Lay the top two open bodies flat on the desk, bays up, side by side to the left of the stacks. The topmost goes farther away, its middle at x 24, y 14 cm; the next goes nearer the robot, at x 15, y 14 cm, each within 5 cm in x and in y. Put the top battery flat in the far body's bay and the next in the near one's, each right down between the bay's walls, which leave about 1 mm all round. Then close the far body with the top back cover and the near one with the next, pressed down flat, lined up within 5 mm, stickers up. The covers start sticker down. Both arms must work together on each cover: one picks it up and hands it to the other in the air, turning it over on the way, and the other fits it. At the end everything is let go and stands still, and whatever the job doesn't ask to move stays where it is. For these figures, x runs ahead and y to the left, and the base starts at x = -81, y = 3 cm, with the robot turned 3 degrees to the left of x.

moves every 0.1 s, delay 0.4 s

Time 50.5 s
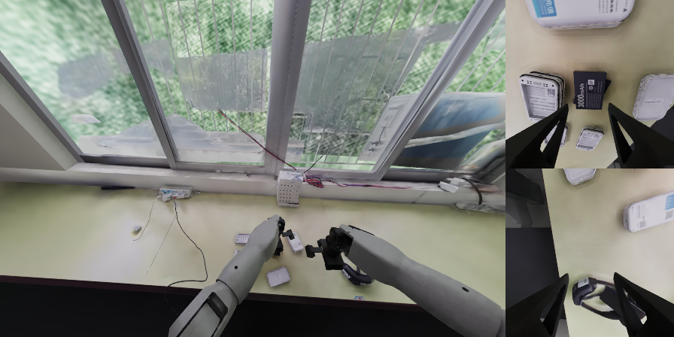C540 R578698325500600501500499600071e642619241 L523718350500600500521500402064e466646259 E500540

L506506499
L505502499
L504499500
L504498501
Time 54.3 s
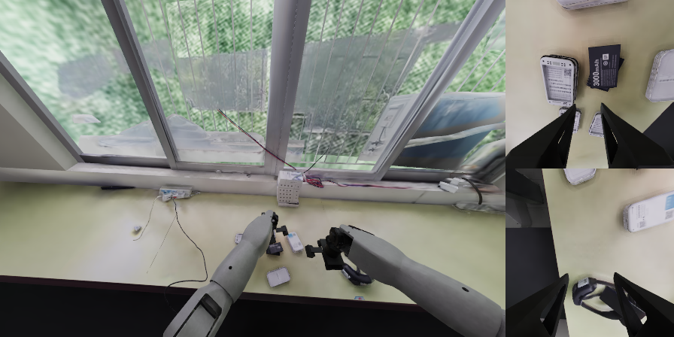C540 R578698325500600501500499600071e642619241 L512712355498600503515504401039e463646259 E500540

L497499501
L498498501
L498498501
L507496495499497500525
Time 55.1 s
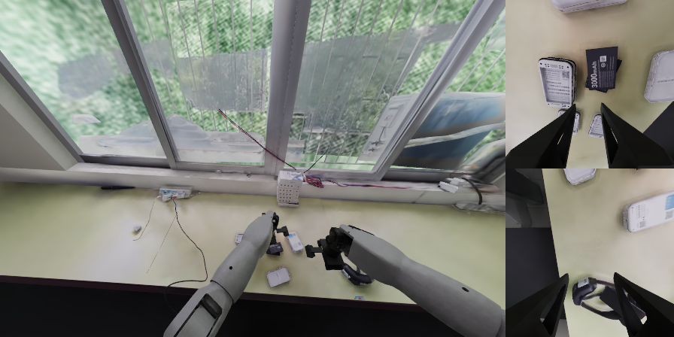C540 R578698325500600501500499600071e642619241 L515712354498600503515503401050e463646259 E500540

L509506497499498499500e518500493
L512508495498498498500
L512507494
L508505497499499500500
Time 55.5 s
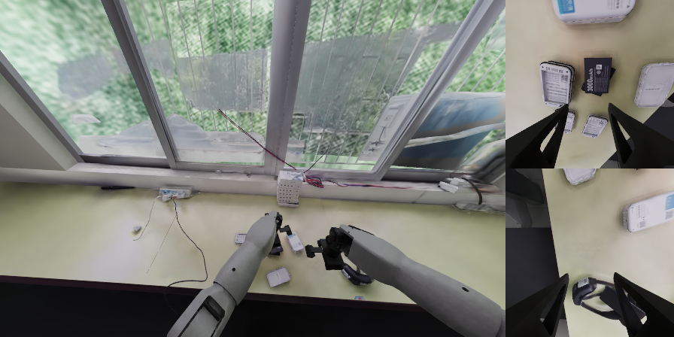C540 R578698325500600501500499600071e642619241 L519710353498600503521503402064e466646258 E500540

L507505498499498500500
L507505499e514498496
L507502499e513498496
L507500498
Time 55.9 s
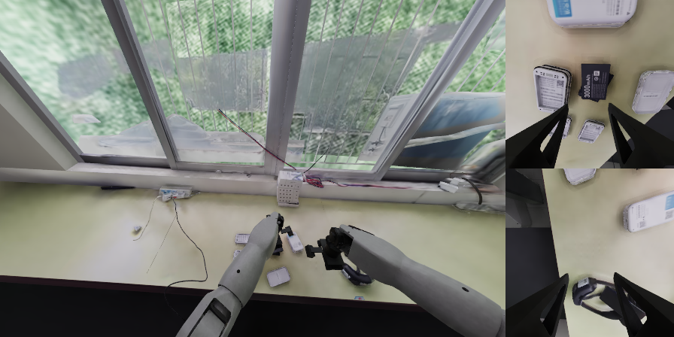C540 R578698325500600501500499600071e642619241 L521713351500600501524501403064e471647256 E500540

L506500496
L503500498
L502499498
L502499498
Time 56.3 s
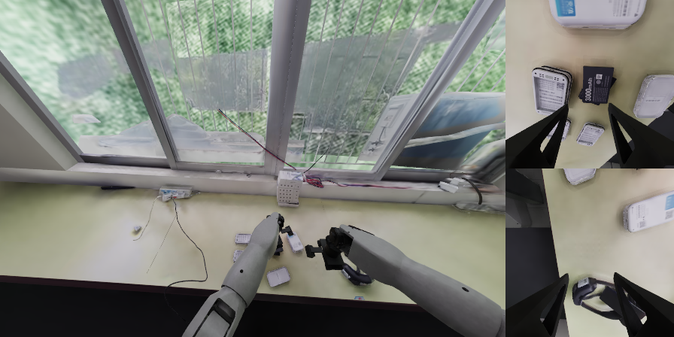C540 R578698325500600501500499600071e642619241 L522715352500600501526501403064e473646256 E500540

L502499499
L501498500
L501497500
L500498501
hold
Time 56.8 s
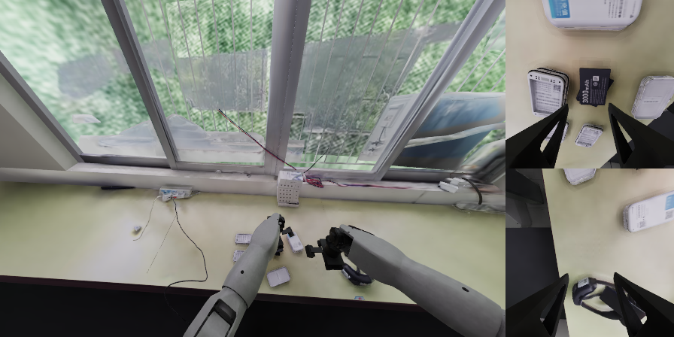C540 R578698325500600501500499600071e642619241 L523715351500600500526500403064e474646256 E500540

L500498501
L500498500
hold
L500498500
L503503499
L505506498
L507507497
L506506497
L505505497
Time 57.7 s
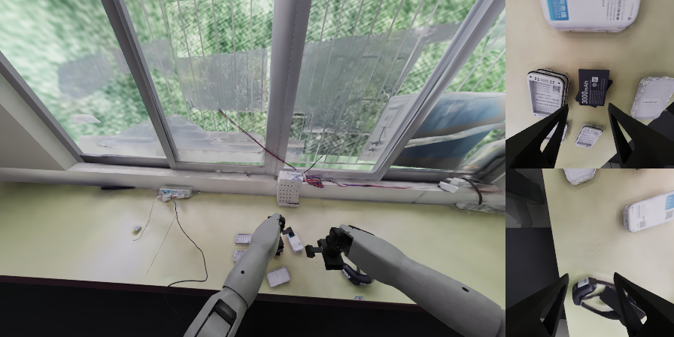C540 R578698325500600501500499600071e642619241 L523716351500600501526501403064e474646255 E500540

L504505498
L503506499
L503507499
L502503500
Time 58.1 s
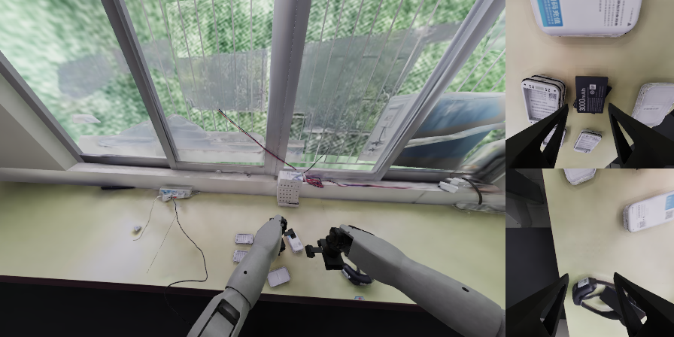C540 R578698325500600501500499600071e642619241 L525718351500600501525501403064e476646255 E500540

hold
hold
hold
hold
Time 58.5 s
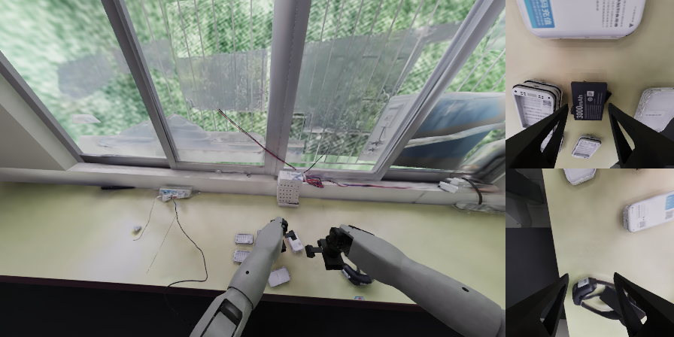C540 R578698325500600501500499600071e642619241 L526722350499600500525500403064e478646255 E500540

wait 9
L500499500500500499477
L500499499500500499477
L499498500500500500488
L499498500501500500494
L499498500500500500493
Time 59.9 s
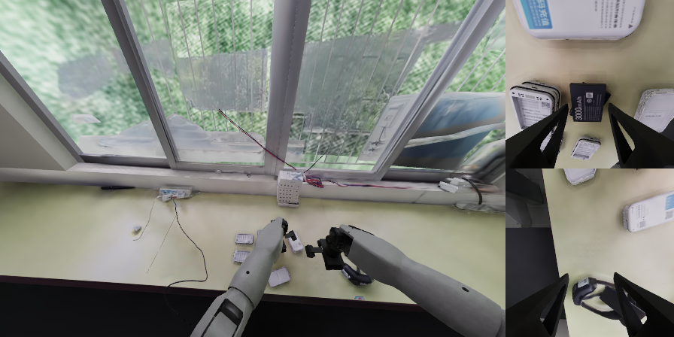C540 R578698325500600501500499600071e642619241 L527722350500600500525500403053e478646255 E500540

L499499500500500500493
hold
hold
hold
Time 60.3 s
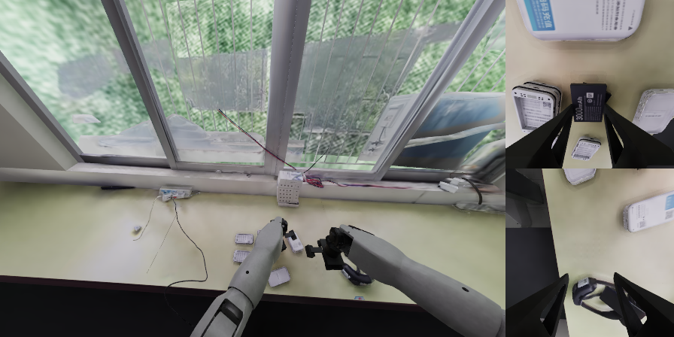C540 R578698325500600501500499600071e642619241 L527721350501600500525500403047e478646255 E500540

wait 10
L500494500
L500490500
L493478503501501501490
L486468506501502501490
L473475513503504502504
L463488517504506503500
L460496516503507503490
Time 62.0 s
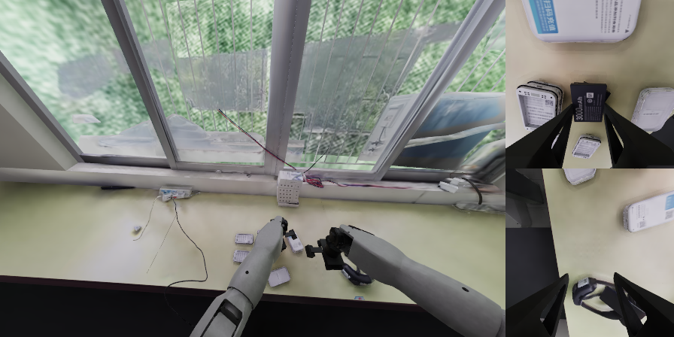C540 R578698325500600501500499600071e642619241 L527718350501600500524500403047e476646255 E500540

L461495516503507503490
L464492518503507503504
L464492519504507503500
L475493513503504501490
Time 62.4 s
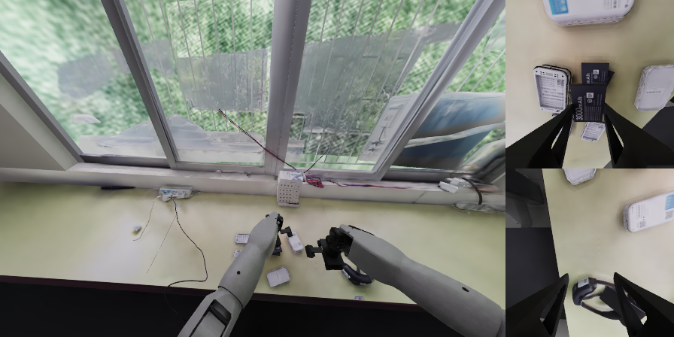C540 R578698325500600501500499600071e642619241 L516713353498600502516503401047e468647256 E500540

L475494512502505501490
L471495513502507502490
L465493517504507503504
L474494513503504502500
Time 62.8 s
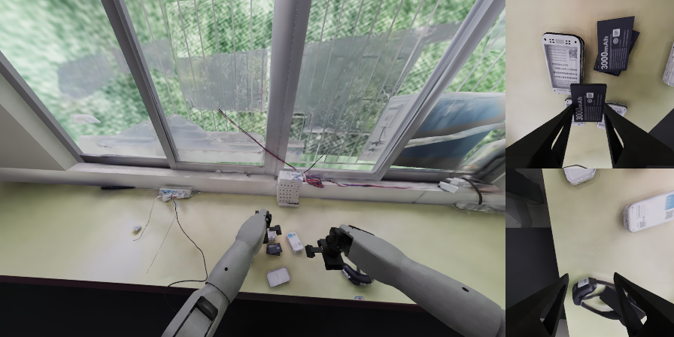C540 R578698325500600501500499600071e642619241 L503711359495600507508507401047e460647258 E500540

L473494512502502501490
L472494514502503501490
L469493516502503501504
L474494512e483493508
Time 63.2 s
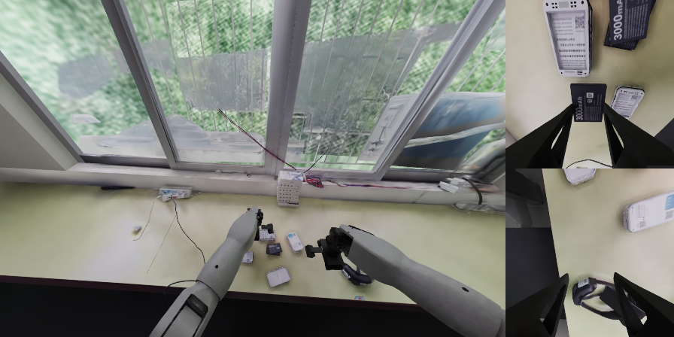C540 R578698325500600501500499600071e642619241 L492711363493599510499510400047e453646259 E500540

L482504507501500501490e489495505
L488512503
L493515500
L499511498499500500504
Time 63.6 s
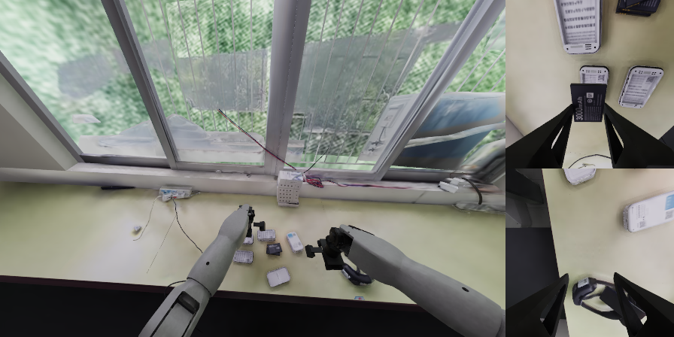C540 R578698325500600501500499600071e642619241 L483709367494599511496511401047e448645260 E500540

L504508497
L507506497500500499490
L507505497
L505504497
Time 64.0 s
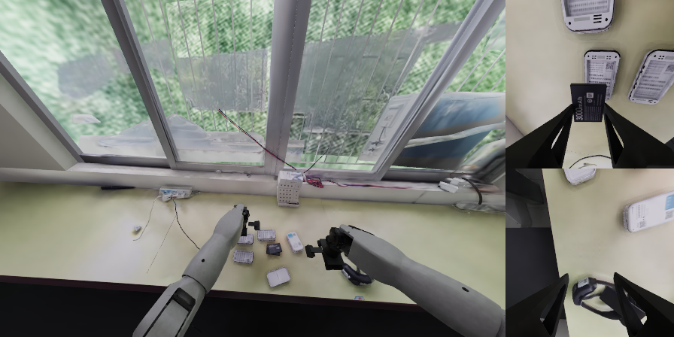C540 R578698325500600501500499600071e642619241 L478714369492599512496512401047e446644261 E500540

L503505497500500500504
L503506497
L505506497500500500490
L505503497
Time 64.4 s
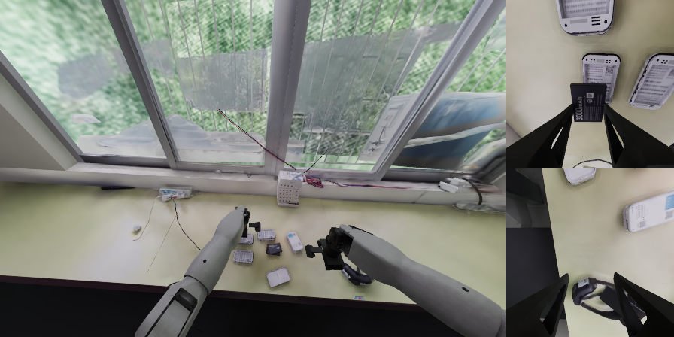C540 R578698325500600501500499600071e642619241 L480716369493599512496512401047e447644261 E500540

L504500498
L502499500500501500504
hold
L501498500500500500490
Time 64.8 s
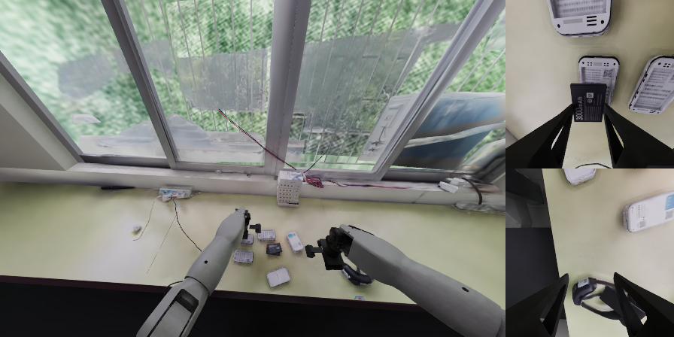C540 R578698325500600501500499600071e642619241 L481718368493599512496512401047e448645261 E500540

L501498500
L501498500
L501498500500500500504
hold
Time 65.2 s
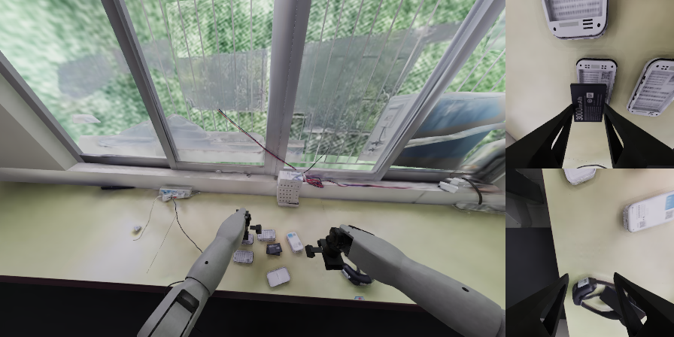C540 R578698325500600501500499600071e642619241 L481719367493599512495512401047e448645261 E500540

L500498500500500500490
hold
hold
L500499500500500500504
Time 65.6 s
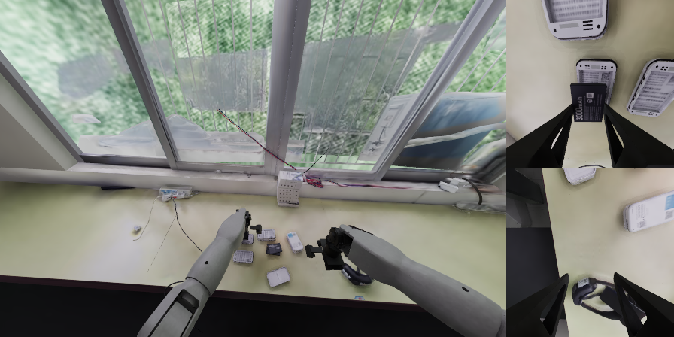C540 R578698325500600501500499600071e642619241 L481719367493599512495512401047e448645261 E500540

L503503498
L506506496501500500490
L506506496
L505507494500500500504
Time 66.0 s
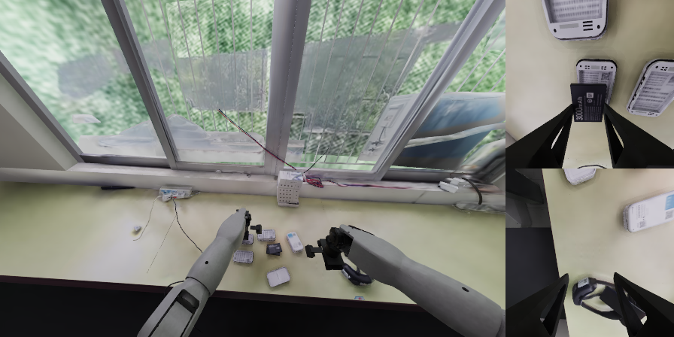C540 R578698325500600501500499600071e642619241 L481719367493599512495512401047e449645260 E500540

L503505496
L503502497500500500490
L505501496
L504501497497500498504
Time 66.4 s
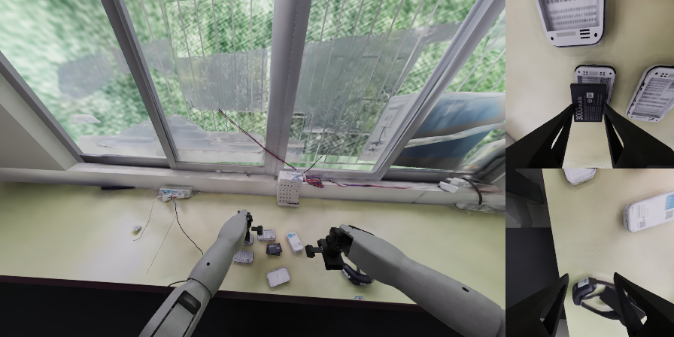C540 R578698325500600501500499600071e642619241 L483721366493599513495513401047e449645260 E500540

L503503497493500496500
L502502498492500494490
L501504495491500494490
L500501498495500497504
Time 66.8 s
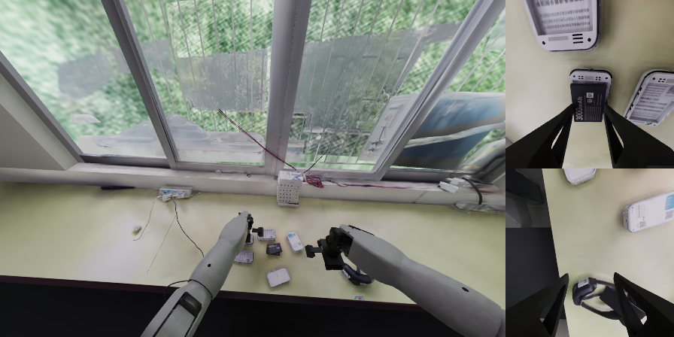C540 R578698325500600501500499600071e642619241 L484722365493599512495512401047e450645260 E500540

hold
L501498500500500500490
hold
hold
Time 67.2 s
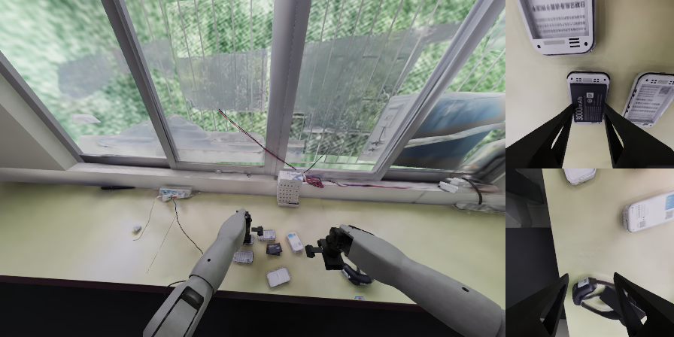C540 R578698325500600501500499600071e642619241 L485723365500600503496503400047e451644262 E500540

L500498500500500500504
hold
L500498500500500500490
hold
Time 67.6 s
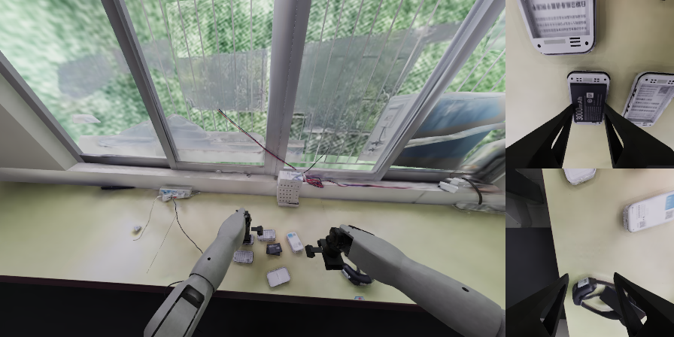C540 R578698325500600501500499600071e642619241 L485723365500600503496503400047e452644263 E500540

L500499500500500500504
hold
L500498500500500500490
L500498500
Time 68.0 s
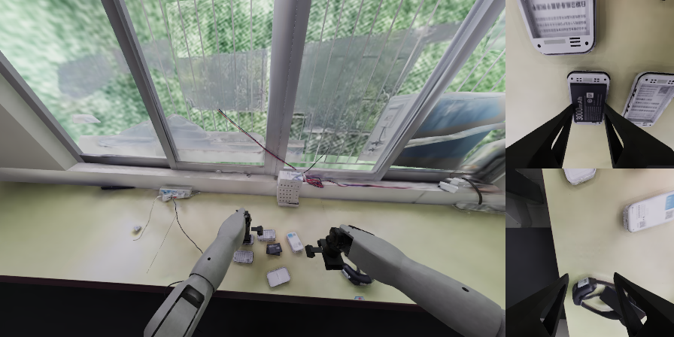C540 R578698325500600501500499600071e642619241 L485723365500600503496502400047e452644263 E500540

L500499500500500500504
L500499500500500500514
L500498500500500500511
L500498500500500500508
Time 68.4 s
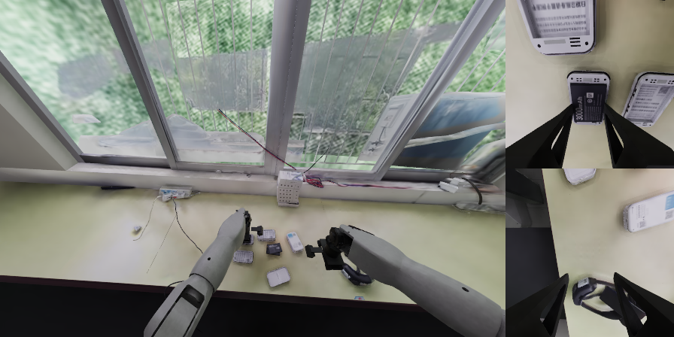C540 R578698325500600501500499600071e642619241 L485723365500600502496502400047e452644263 E500540

hold
hold
hold
L505480498
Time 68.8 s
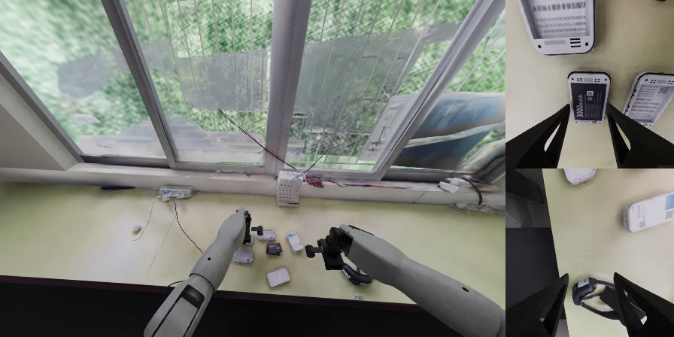C540 R578698325500600501500499600071e642619241 L485723365500600502496502400058e452644263 E500540

L510462496
L521467494501497500507
L527483490501494500507
L530493487500494500500
L537497482499494499500
L538497483499493499500
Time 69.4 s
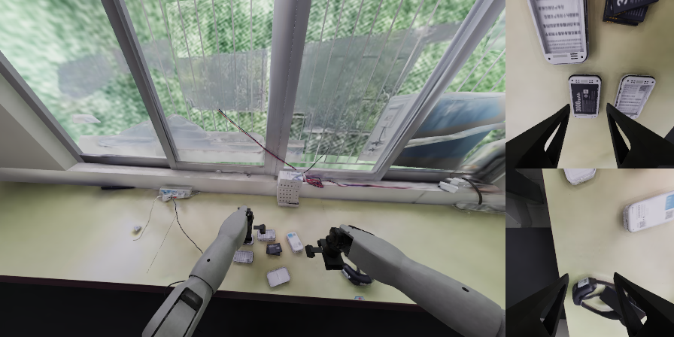C540 R578698325500600501500499600071e642619241 L489713363501600502497502400060e452645261 E500540

L538497485499493499500e515500496
L526497490499496499500e509499498
L524497491500496500500
L524497492501494500500
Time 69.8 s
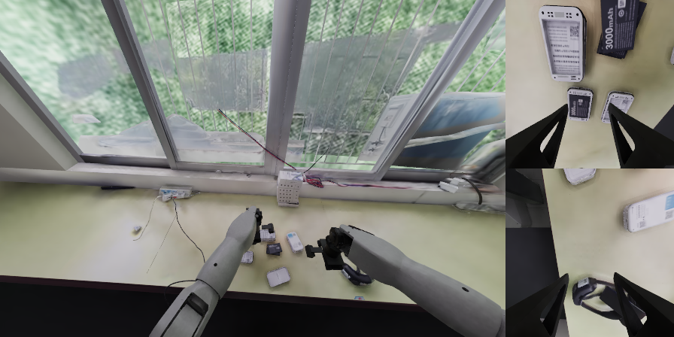C540 R578698325500600501500499600071e642619241 L501711358500600502508502400064e456646259 E500540

L527498490500494500500
L527498490499496499500
L520504493
L512509496
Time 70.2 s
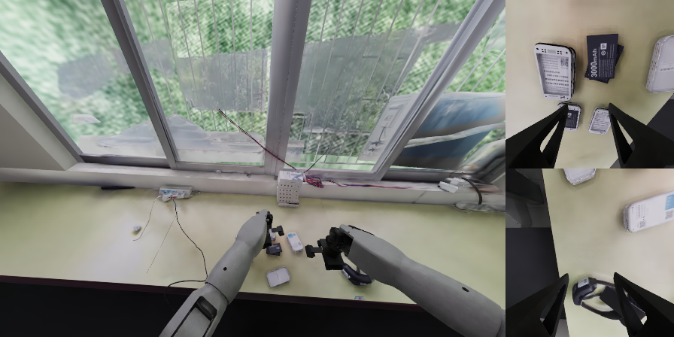C540 R578698325500600501500499600071e642619241 L511711354500600501516501401064e462647257 E500540

L507510497e515499495
L506508497500499500500e514499494
L508507497
L510506496
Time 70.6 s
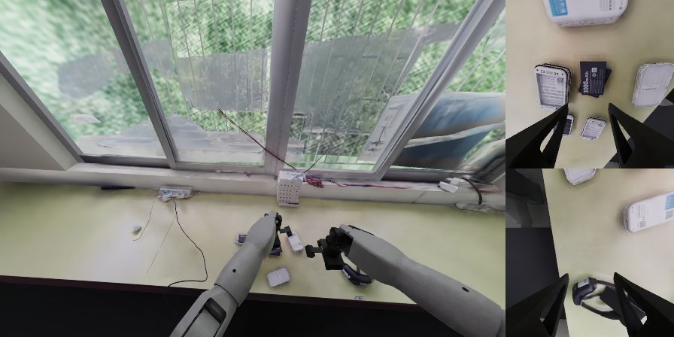C540 R578698325500600501500499600071e642619241 L520712351501600500518500402064e467647256 E500540

L507505498
L506505498
L505504498
L503502499
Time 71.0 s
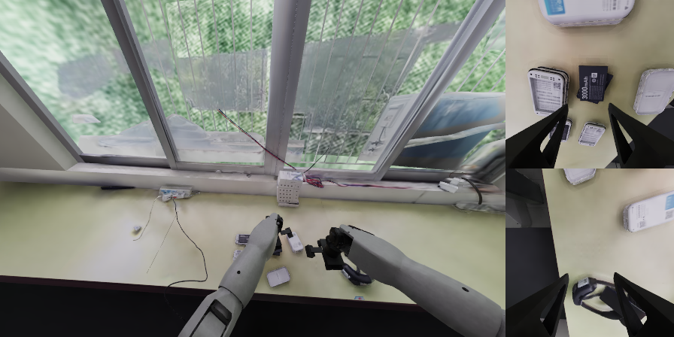C540 R578698325500600501500499600071e642619241 L522715351501600500521500402064e471647255 E500540

hold
hold
hold
hold
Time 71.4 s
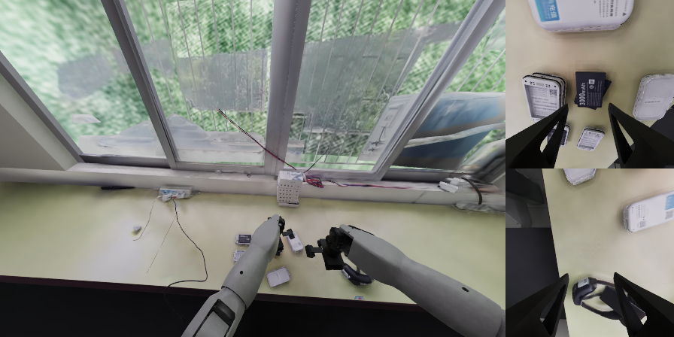C540 R578698325500600501500499600071e642619241 L523717350501600500521500402064e473647255 E500540

hold
hold
hold
hold
hold
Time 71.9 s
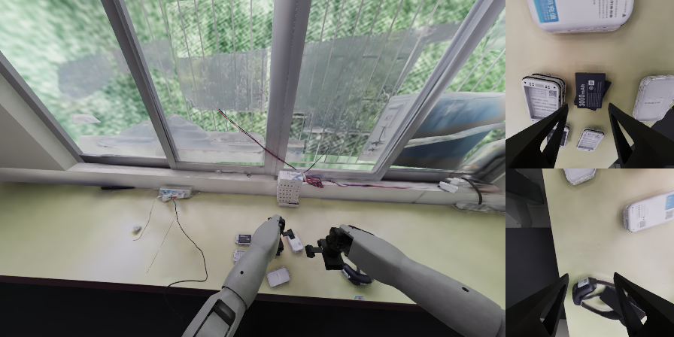C540 R578698325500600501500499600071e642619241 L523717350501600500521500402064e473647255 E500540

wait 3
L502503499
L503506499
L504507498
L504506499
L502504500
L502503501
L502503501
L502503501
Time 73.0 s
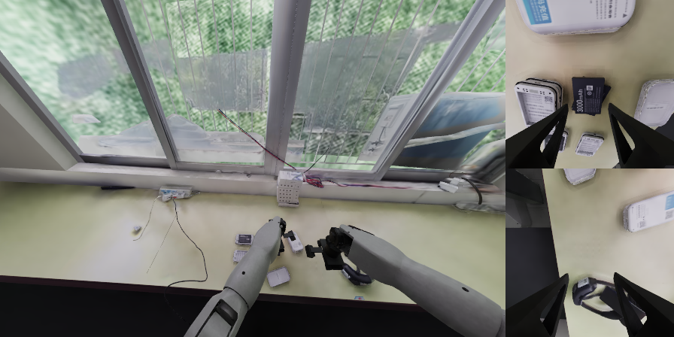C540 R578698325500600501500499600071e642619241 L525721350500600501520500402064e475646255 E500540

L502501502
L501498502
L500497501
L500497501
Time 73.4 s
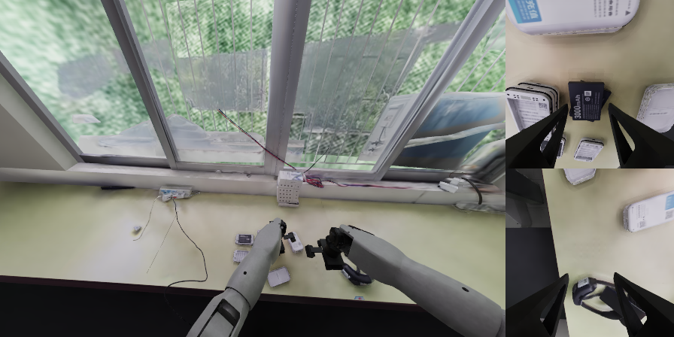C540 R578698325500600501500499600071e642619241 L526723349500600500520500402064e476646255 E500540

L499497502
L499497502
L499497501
L499498500
L500498501
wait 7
L499497502
L498495505
L498496504
L499496503
L500497501
hold
hold
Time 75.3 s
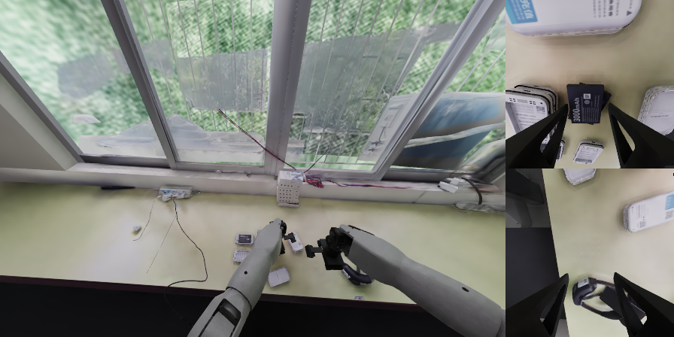C540 R578698325500600501500499600071e642619241 L526723350500600500520500402064e476646255 E500540

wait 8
L500499500500499500476
L500499500500499500476
L500498500500500500488
L499499500500500500494
L500499500500499500494
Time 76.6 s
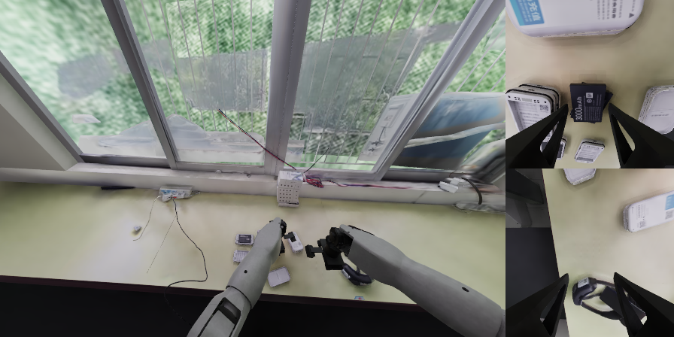C540 R578698325500600501500499600071e642619241 L526723350501600500520500402053e476646256 E500540

L500499500500500500494
L500495500
L500491500
L495478500
L488467501501501501490
L488475502
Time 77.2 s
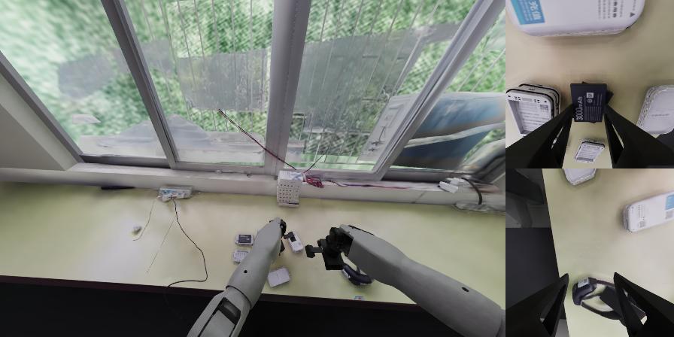C540 R578698325500600501500499600071e642619241 L525723350501600500520500402047e476646256 E500540

L477488501503503502504
Re496504497 L467494498503506503500
Re496504496 L463494498503506503500
R498500499 L460499496503505504490
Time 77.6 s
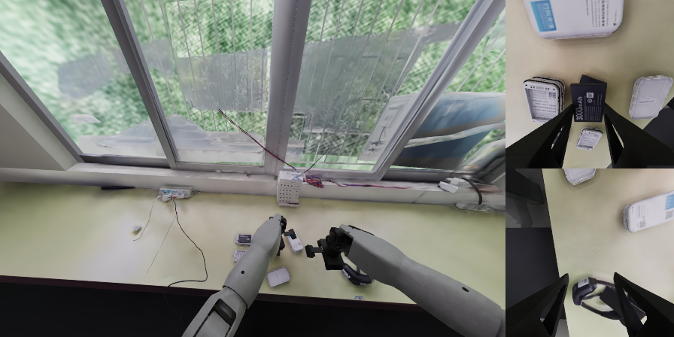C540 R578698325500600501500499600071e642619241 L524713350501600500519500402047e471647255 E500540

R498501498 L460498496503506503490
R500498500 L461497497503506503504
R501497501 L460497497503506503500
L460497496503506503500
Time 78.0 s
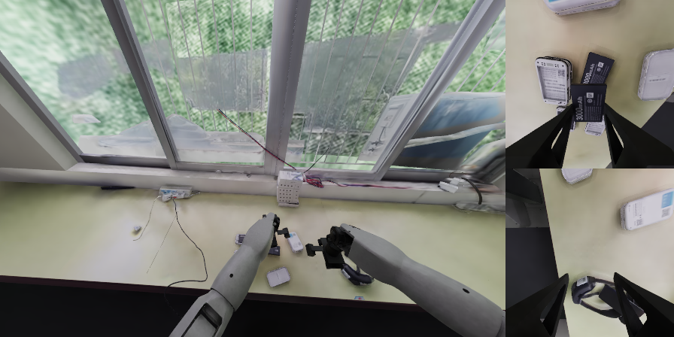C540 R578698325500600501501499600071e642620240 L512710351497600505512506401047e461648253 E500540

R501498501 L460497496503506503490
R487503500500498499500e489510501 L460497496502505503490
R472508499500494500500e481516505 L460497497501503502504
R460511497499493501500 L463497497501502501500
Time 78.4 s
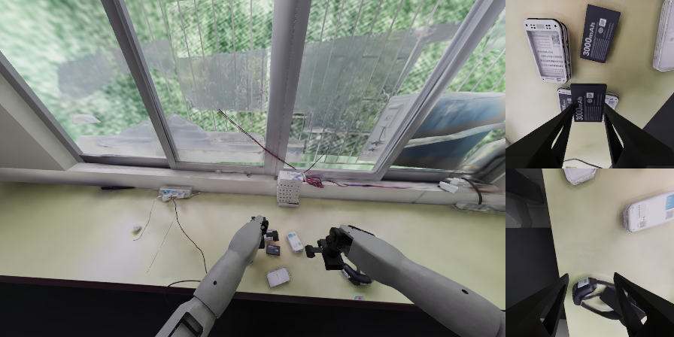C540 R578698325500600501501499600071e641621240 L498709350495599510502510401047e449649249 E500540

R460512495499493501500 L475505495
R463509500500493500500 L487514491501500501490
R466505506501493501500 L495518489
R466505506501493501500 L502517489499501500504
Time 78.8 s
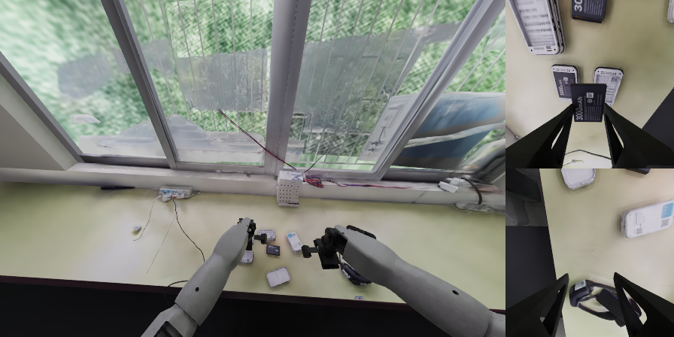C540 R570701324500600500494500600071e636625241 L483708349493599512497512401047e440650245 E500540

R465508502501493500500 L504513492e499499497
R465509500500493500500 L507509495e500499499
R465509500500493500500e475512507 L505508496500500500490
R470508502501494500500e477511506 L502506498
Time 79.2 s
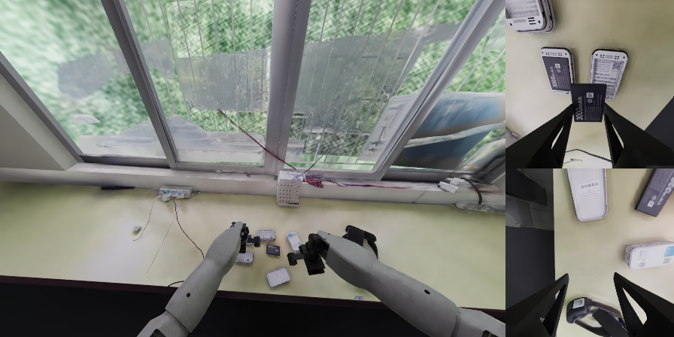C540 R557706323500600500485500599071e628630245 L478714346491599513497513401047e436650242 E500540

R474508500500495501500 L501505498500499500504
R483505499500497500500 L503502499
R490506500 L503500500
R493506502 L501499501500500499490
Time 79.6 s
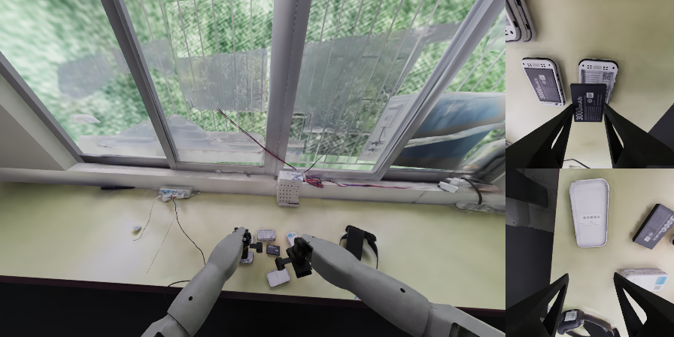C540 R544710323500600500476500597071e620635248 L480718344492599512495512401047e437650241 E500540

R495508501
R495507498 L500499500500500500504
R494505498 L501498500
R496505499 L501498500500500500490
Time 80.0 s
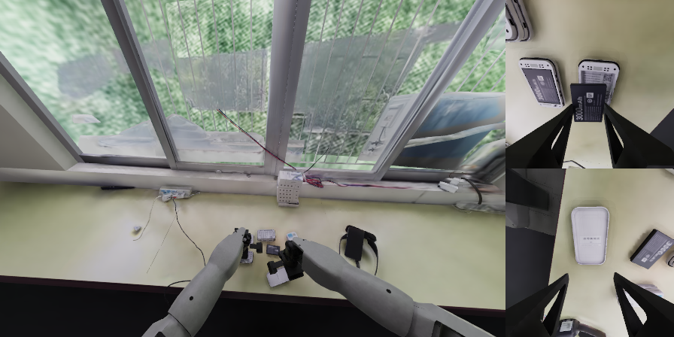C540 R539714322500600500473500596071e615637249 L481719344492599512495512401047e437650241 E500540

R496506498500499500500
R496506497 L501499499500500500504
R497505497
R498502499 L500498500500500500490
